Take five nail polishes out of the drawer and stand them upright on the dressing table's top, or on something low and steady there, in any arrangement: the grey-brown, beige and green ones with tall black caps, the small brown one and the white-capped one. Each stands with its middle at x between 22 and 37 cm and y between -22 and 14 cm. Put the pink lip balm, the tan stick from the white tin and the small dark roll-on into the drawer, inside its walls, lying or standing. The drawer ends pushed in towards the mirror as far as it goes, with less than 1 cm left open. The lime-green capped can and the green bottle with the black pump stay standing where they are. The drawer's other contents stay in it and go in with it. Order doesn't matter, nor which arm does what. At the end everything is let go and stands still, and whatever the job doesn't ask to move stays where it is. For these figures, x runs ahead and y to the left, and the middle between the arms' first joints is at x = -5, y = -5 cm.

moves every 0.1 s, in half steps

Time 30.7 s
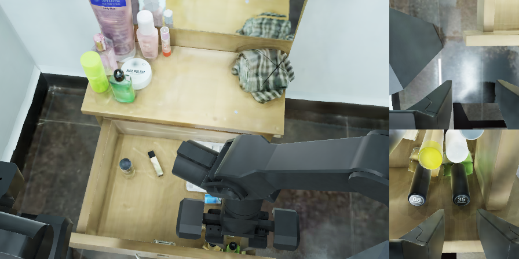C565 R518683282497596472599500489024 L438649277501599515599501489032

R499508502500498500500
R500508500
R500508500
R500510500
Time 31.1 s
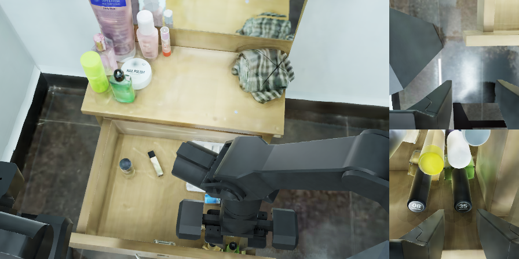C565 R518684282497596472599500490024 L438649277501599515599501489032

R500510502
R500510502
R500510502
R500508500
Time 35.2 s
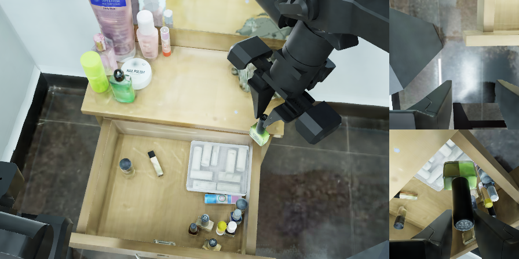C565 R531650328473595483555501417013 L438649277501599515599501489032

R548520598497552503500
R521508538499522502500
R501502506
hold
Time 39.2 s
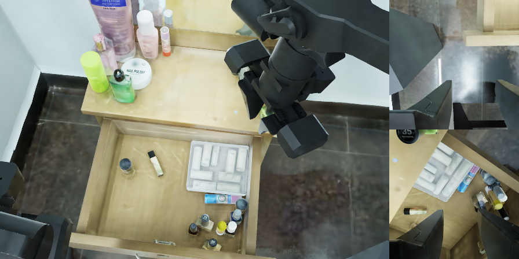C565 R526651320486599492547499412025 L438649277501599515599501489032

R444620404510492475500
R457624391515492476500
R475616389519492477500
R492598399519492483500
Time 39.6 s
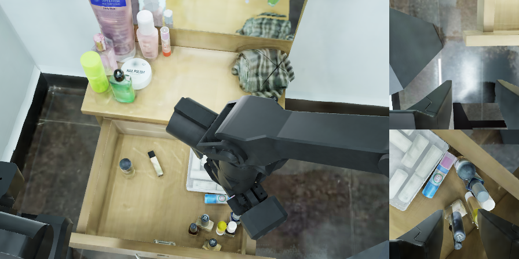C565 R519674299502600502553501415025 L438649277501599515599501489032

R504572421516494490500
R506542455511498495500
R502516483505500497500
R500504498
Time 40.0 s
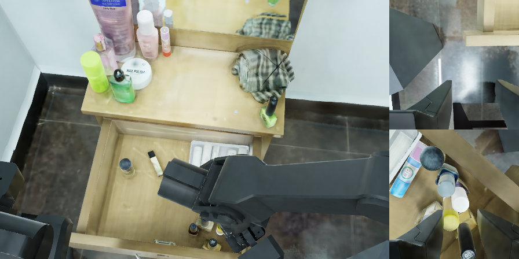C565 R519681291506599509554505416025 L438649277501599515599501489032

hold
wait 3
R500504500
R500510500
R502512501
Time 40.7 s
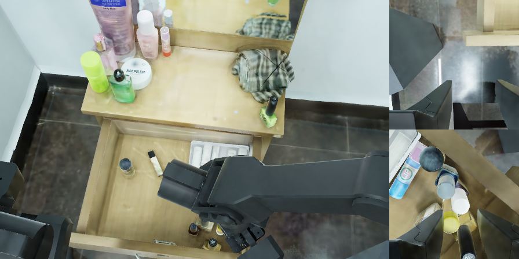C565 R519682291506599509554504416025 L438649277501599515599501489032

R502512501500502500500
R502510500
R500510500
R502510501
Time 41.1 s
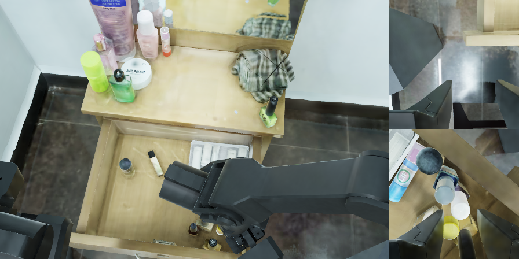C565 R520684291506599509554505416025 L438649277501599515599501489032

R500508502500502500500
R500508500
R500510500
R500510500
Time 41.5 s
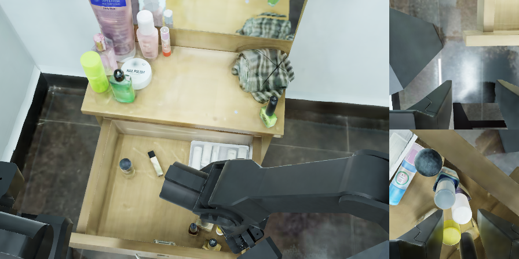C565 R520686292506599509553505415025 L438649277501599515599501489032

R500510500
R500508500
R502508501
R500504500
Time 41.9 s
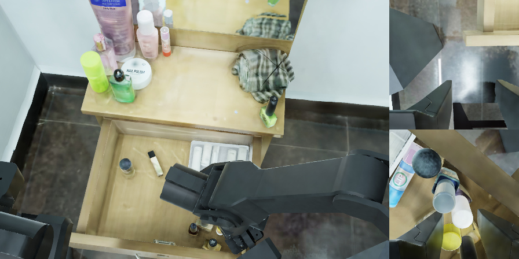C565 R520688292506599509553505415025 L438649277501599515599501489032

hold
hold
hold
R500500500500500500483
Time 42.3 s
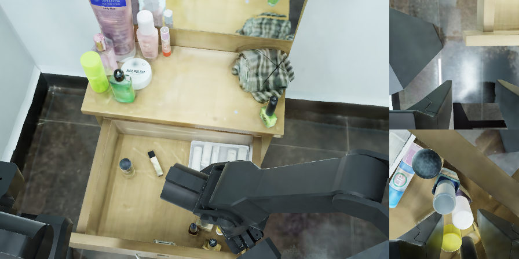C565 R520688292506599509553505415020 L438649277501599515599501489032

R500500500500500500483
R500500502500500500494
hold
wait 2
R501476496500500500504
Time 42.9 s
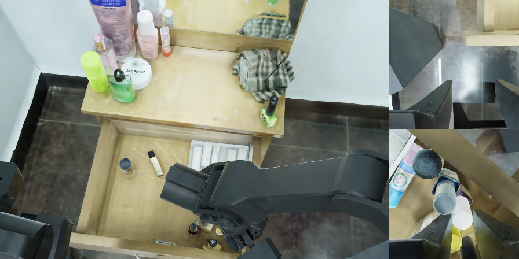C565 R520687292506599510553505415013 L438649277501599515599501489032

R502452491
R504422489
R507408486
R509398494
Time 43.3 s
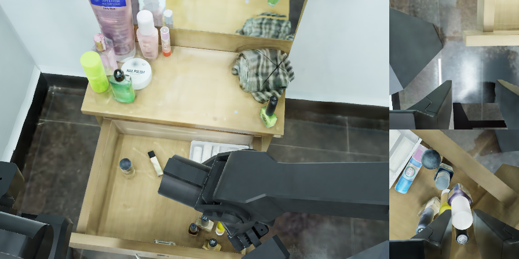C565 R520672290506599509553505415013 L438649277501599515599501489032

R511398502
R509412537500492500500
R508428566498486500500
R510438584498482500500
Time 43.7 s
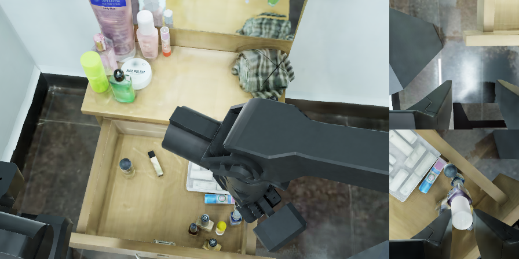C565 R522655299506599509558504419013 L438649277501599515599501489032

R508440586496480499500
R508442586496478499500
R508442586498478499500
R509444582498480500500
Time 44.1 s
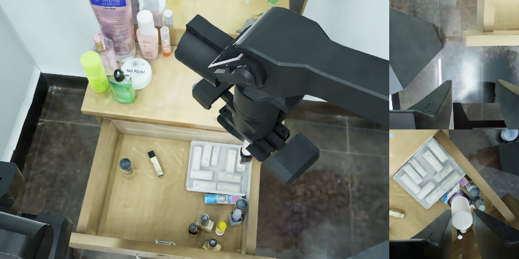C565 R523644316505600506569501427013 L438649277501599515599501489032

R507446581498482500500
R504472559498490500500
R503496538
R502510526
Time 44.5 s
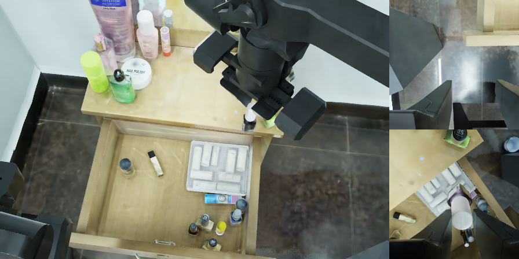C565 R524639327505600505573500432013 L438649277501599515599501489032

R503508528
R503510530
R501508531
R501506520
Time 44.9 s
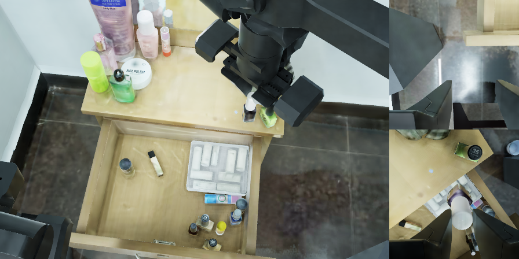C565 R525641332505600505573500432013 L438649277501599515599501489032

R502512516
R502518516
R500524516
R502520516
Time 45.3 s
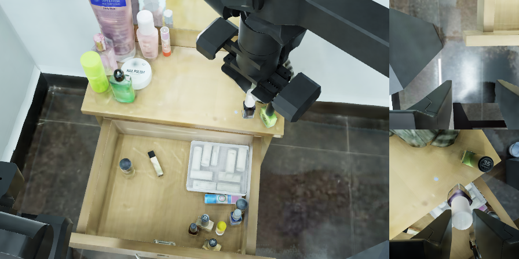C565 R525645335504600505573500432013 L438649277501599515599501489032

R499518515
R499518513
R500514510
R502510508
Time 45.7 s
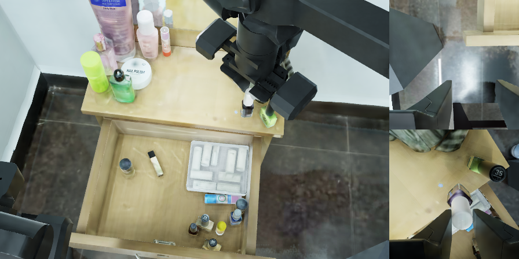C565 R525648338504600505573500432013 L438649277501599515599501489032

R501512506
R501514504
R499514504
R499512502
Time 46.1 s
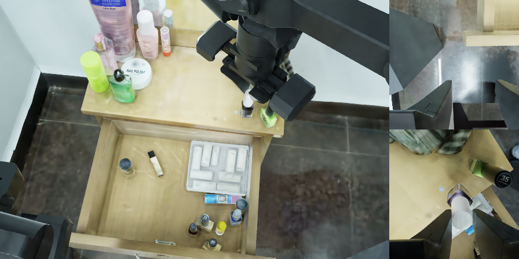C565 R525650338504600505573500432013 L438649277501599515599501489032

R501510504
R500510502
R500510502
R500510502
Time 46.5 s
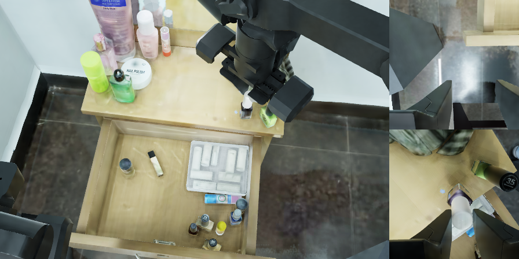C565 R525652339504600505573500432013 L438649277501599515599501489032

R502510501
R502510501
R500510502
R500508500
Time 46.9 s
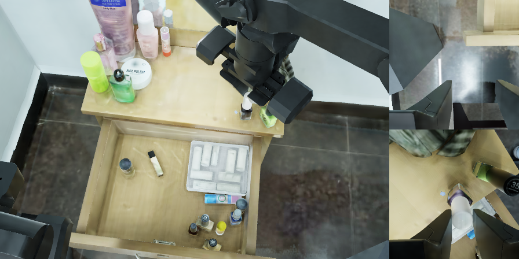C565 R525654339504600505573500432013 L438649277501599515599501489032

R500510500
R500510500
R499508502
R500504500
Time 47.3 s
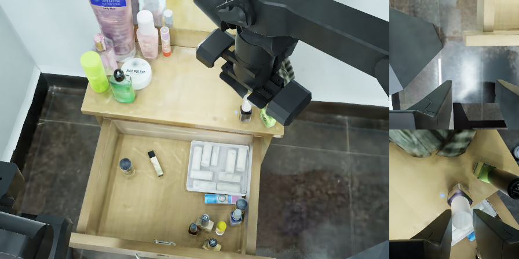C565 R525655339504600505573500432013 L438649277501599515599501489032

hold
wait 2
R500500500500500500514
R500500500502500500511
R500480500500500500507
